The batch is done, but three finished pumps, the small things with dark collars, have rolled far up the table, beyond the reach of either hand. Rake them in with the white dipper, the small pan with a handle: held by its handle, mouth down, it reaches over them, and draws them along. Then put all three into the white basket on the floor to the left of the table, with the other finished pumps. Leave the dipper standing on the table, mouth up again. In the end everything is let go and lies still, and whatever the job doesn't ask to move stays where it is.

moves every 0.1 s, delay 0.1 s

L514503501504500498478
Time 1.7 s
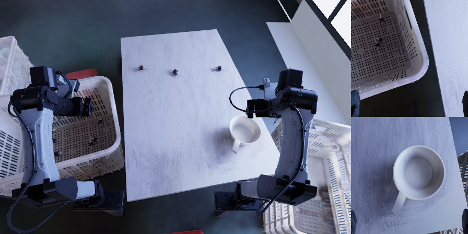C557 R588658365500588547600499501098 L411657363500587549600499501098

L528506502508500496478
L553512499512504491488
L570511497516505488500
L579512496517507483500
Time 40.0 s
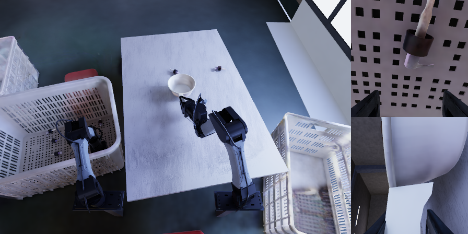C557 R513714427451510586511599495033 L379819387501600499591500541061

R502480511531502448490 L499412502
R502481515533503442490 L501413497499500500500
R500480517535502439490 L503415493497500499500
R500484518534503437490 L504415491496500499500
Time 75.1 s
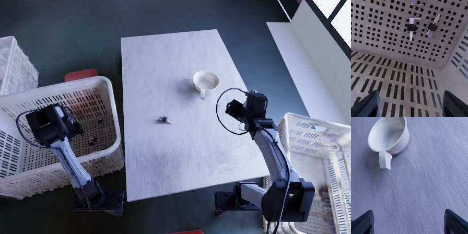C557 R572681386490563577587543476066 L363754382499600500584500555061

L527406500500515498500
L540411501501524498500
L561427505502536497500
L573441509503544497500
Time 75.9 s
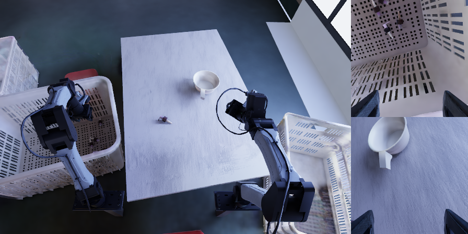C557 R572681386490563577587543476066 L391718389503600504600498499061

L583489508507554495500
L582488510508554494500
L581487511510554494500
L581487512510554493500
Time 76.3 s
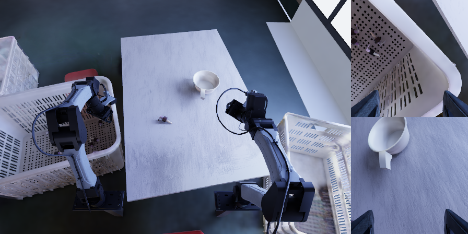C557 R572681386490563577587543476066 L416719391509600502585494448061

L582488513510553493500
L583489514509553492500
L583495512507553492500
L583498508505552492500
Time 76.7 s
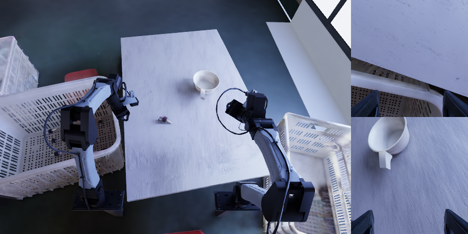C557 R572681386490563577587543476066 L441716396515599505547497412061

L583498505505551492500
L583497503504551492500
L578496501504547492500
L573496499503543492500
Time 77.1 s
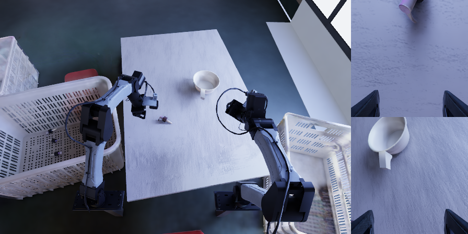C557 R572681386490563577587543476066 L467718402521598503499503400061

L555497496501532494500
L541496496501524495500
L523496492499515496500
L513496490497509497500
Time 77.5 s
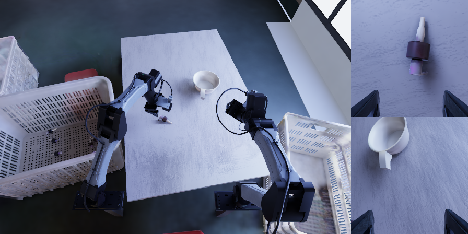C557 R572681386490563577587543476066 L484718405525597501468509406061

L507495490497506497500
L507496492497504497500
L507497492497504497500
L508496493497503496500
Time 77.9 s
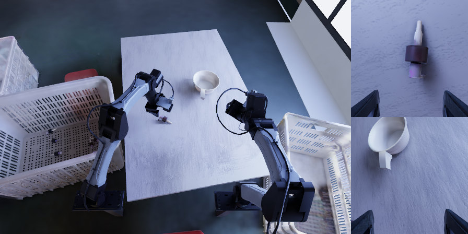C557 R572681386490563577587543476066 L484718404525597499466508406061

L506497494498503497500
L504498496499502498500
L503499497
L502499498
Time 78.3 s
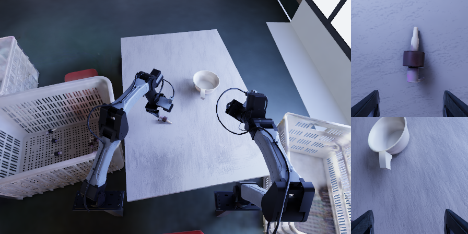C557 R572681386490563577587543476066 L485717403527596497464508407061

hold
hold
hold
hold
hold
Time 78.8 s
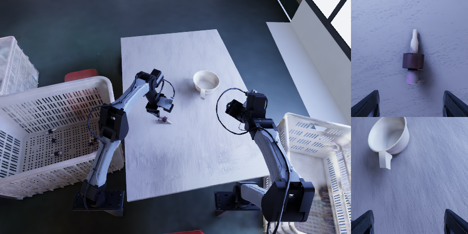C557 R572681386490563577587543476066 L486717403528596497464508407061

hold
hold
hold
L500498501
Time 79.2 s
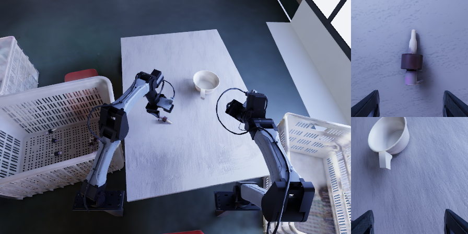C557 R572681386490563577587543476066 L486717402528596496463507407061

L508511501502503499500
L516523499503507499500
L519533499503507499500
L519534501503506498500
L513534503502504499500
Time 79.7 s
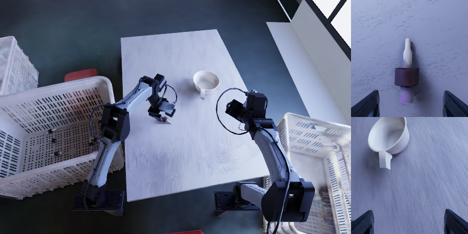C557 R572681386490563577587543476066 L490725400527596495458507409061

L506534503
L503527503500501500494
L502519503500500500494
L503511505501500499495
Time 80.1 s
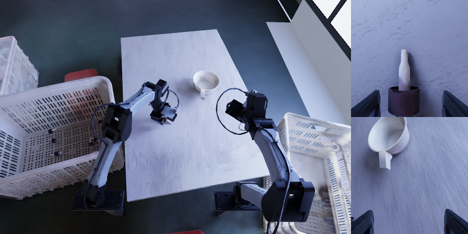C557 R572681386490563577587543476066 L491731399527596494457507410058

L503508504
L502508502
L501508501
L501508500499500500494
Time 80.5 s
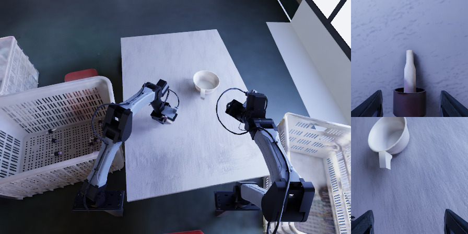C557 R572681386490563577587543476066 L492732400528596496457508410055

L500507499499500500494
L500504499499500500489
L500501500499500500489
L501499500500500500489
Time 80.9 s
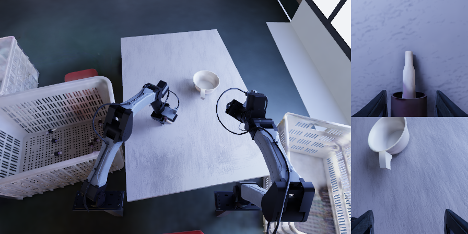C557 R572681386490563577587543476066 L492734400527596495457508410043

L501499500500500500489
L501497501500500500489
L501496501500500500489
L500496501500500500489
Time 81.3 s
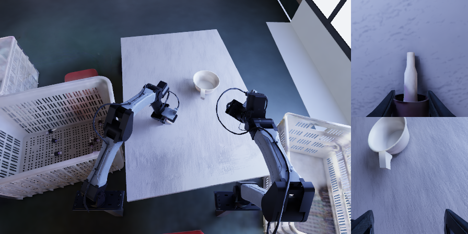C557 R572681386490563577587543476066 L492734400527596495457507410029

L500498500500500500494
L499499499500500500494
L499499499500500500494
L499500499500500500504
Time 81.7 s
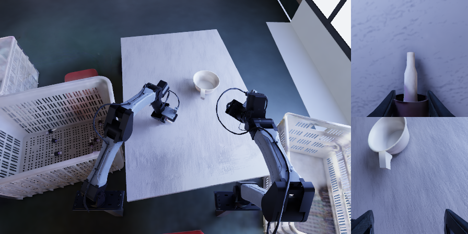C557 R572681386490563577587543476066 L492734400527596495457507410029

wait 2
L498485497499500501500
L497469495498500501500
L490452497499495501500
L483442501500490501500
L460452498499478502500
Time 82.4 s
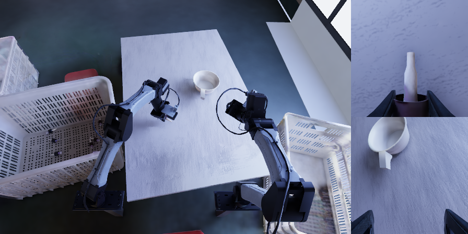C557 R572681386490563577587543476066 L491728399527596493458505410029

L440457499500468503500
L419468498499458504500
L412477504500453505500
L413485505501451506500
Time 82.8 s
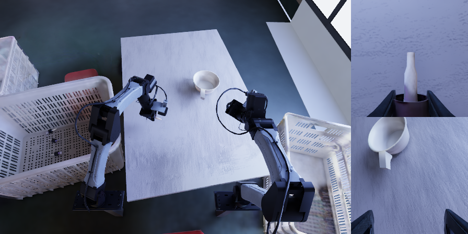C557 R572681386490563577587543476066 L473719394525597493485497401029

L415490503500451507500
L416490501500450507500
L416488501501449507500
L415488499501448507500
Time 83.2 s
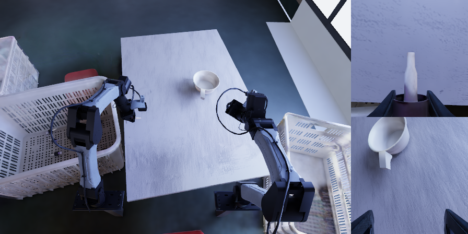C557 R572681386490563577587543476066 L446718391521598498534491406029

L414489498500448507500
L414490497500448507500
L414490496499447507500
L414491494498447507500
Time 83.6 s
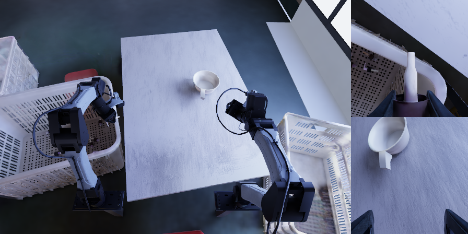C557 R572681386490563577587543476066 L420717388516599502577489437029

L414490492498447507500
L414489491497448507500
L413489491497448508500
L412494493497448508500
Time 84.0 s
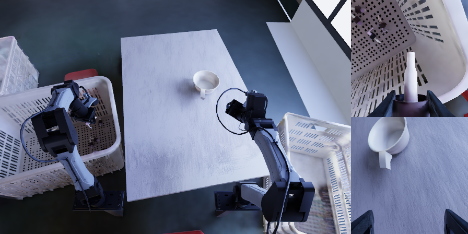C557 R572681386490563577587543476066 L394716385510599506598491485029

L412504490495449506500
L413519490495451506500
L414530491496454506500
L426548493497462506500
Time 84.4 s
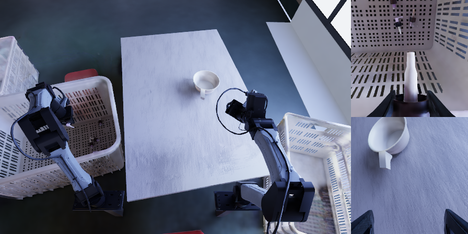C557 R572681386490563577587543476066 L368718382504600506593494535029

L435562498499469507500
L454574502501479508500
L466581505502487508500
L478586504502492507500
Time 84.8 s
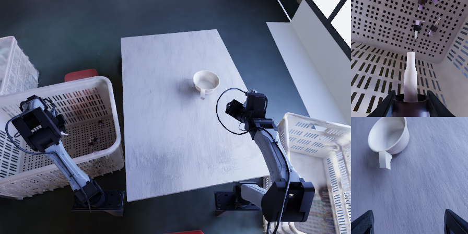C557 R572681386490563577587543476066 L353739379503600502579496561029

L480588506502495508500
L483588506502497508500
L483588505503497508500
L484587504502497507500
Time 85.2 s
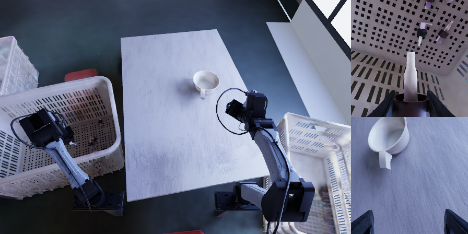C557 R572681386490563577587543476066 L353768378504600501577496563029

L484587503502498507500
L484587504502498507500
L483584506502498507500
L483580506502498507500
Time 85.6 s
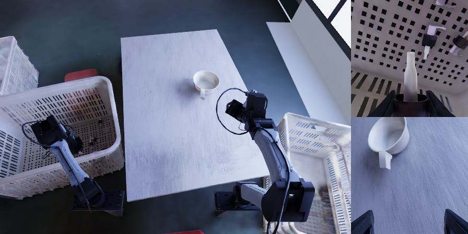C557 R572681386490563577587543476066 L354798377505600500577496563029

L484578505502498507500
L486565502501498506500
L488553500500498505500
L488537500500498505500
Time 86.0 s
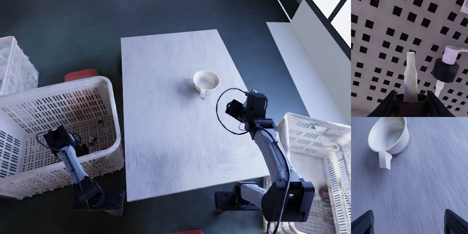C557 R572681386490563577587543476066 L353824378503600502577496563029

L487528501500498505500
L489516498499498504523
L492509495498498504523
L494503492497498503515
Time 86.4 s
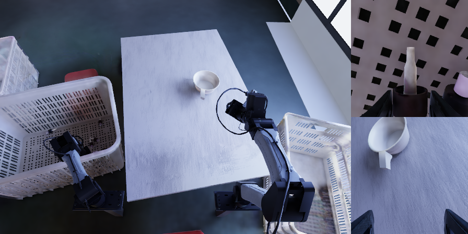C557 R572681386490563577587543476066 L352832380501600504577496563050

L494502493497498503500
L494502493497498503500
L494502493497498503500
L494502494497498503500
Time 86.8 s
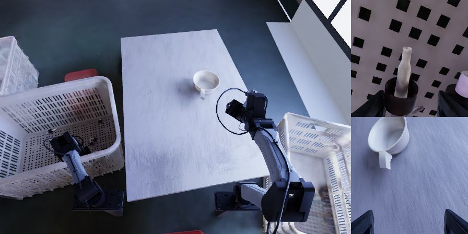C557 R572681386490563577587543476066 L351832379501600504577497563051

L495502495498498502500
L497502496
L498502497
L499501499
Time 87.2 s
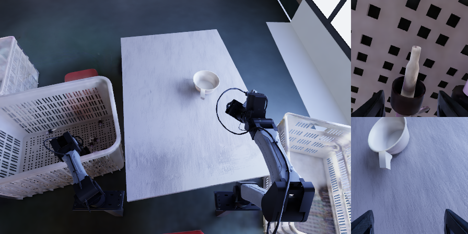C557 R572681386490563577587543476066 L350833378498600501576500565051

hold
hold
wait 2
L499485502
L499471502
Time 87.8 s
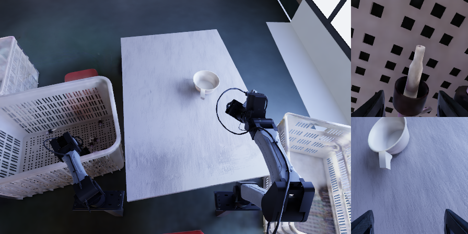C557 R572681386490563577587543476066 L350833377498600501576500565051

L499450502501501500511
L489429514504501502511
L480407525506501505506
L478398527507501506500
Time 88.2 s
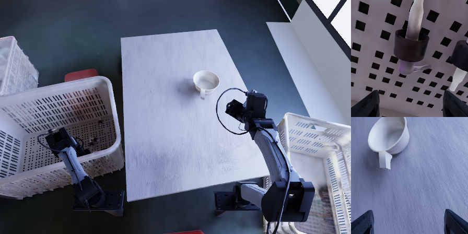C557 R572681386490563577587543476066 L355820372503600495576500565061

L485396519506501504500
L492399510503501502500
L498403503
L502404499499501499500
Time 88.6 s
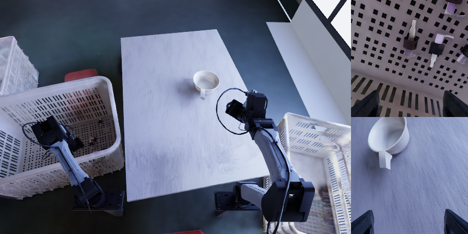C557 R572681386490563577587543476066 L350793377499600500576500565061

L504403497
L505402495498501498500
L506402493498501497500
L508402492497501497500
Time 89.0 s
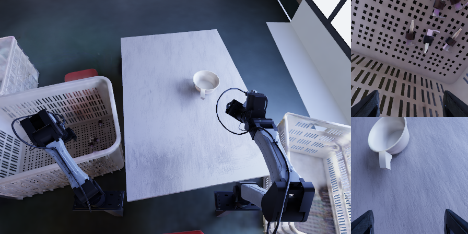C557 R572681386490563577587543476066 L349765378499600501576500565061

L506401493498501497500
L506398494
L506402494
L506408493499501499500
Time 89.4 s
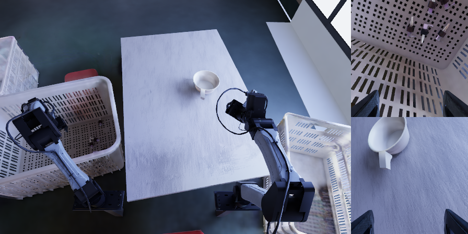C557 R572681386490563577587543476066 L349737379499600500576500565061

L506428494500501500500
L506445494500501500500
L507465493
L506476495
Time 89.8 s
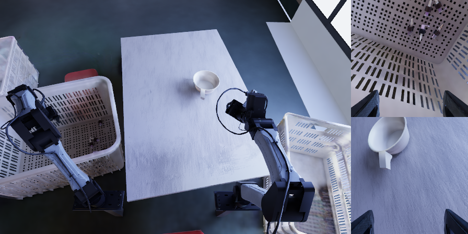C557 R572681386490563577587543476066 L348718380498600501576500565061

L505484495
L503485497
L502485499
L501485500503501502500
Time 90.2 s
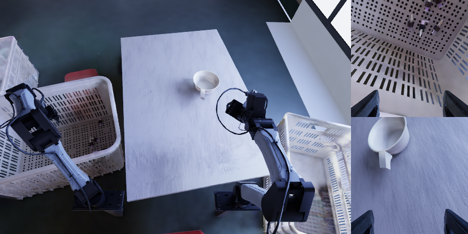C557 R572681386490563577587543476066 L349717379500600499576500565061

L501485501503500502500
L500487501503500502500
L501492501
hold
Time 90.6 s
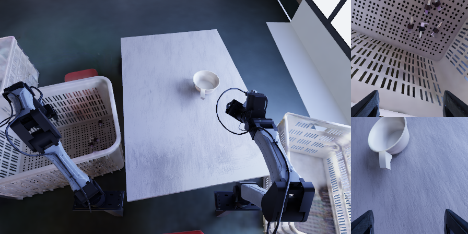C557 R572681386490563577587543476066 L349713379498600501576500565061

L501503500
L501504500
L501504500
L501504500
L501504500
L500503500
L499502501
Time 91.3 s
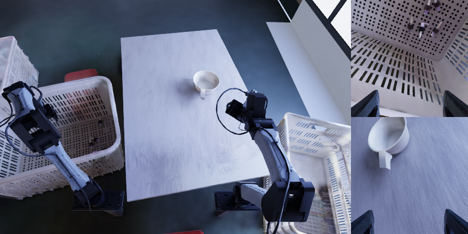C557 R572681386490563577587543476066 L349713379498600501576500565061

hold
hold
hold
hold
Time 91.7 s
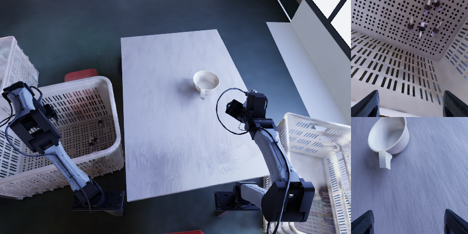C557 R572681386490563577587543476066 L349713379498600501576500565061

hold
hold
hold
hold
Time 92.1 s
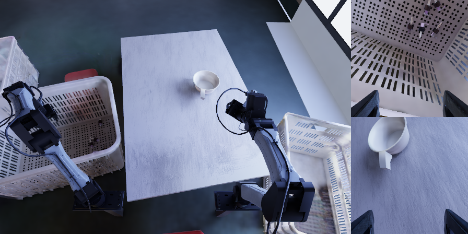C557 R572681386490563577587543476066 L349713379498600502576500565061

hold
hold
hold
hold
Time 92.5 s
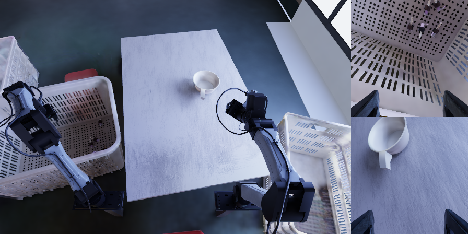C557 R572681386490563577587543476066 L349713379498600502576500565061

done
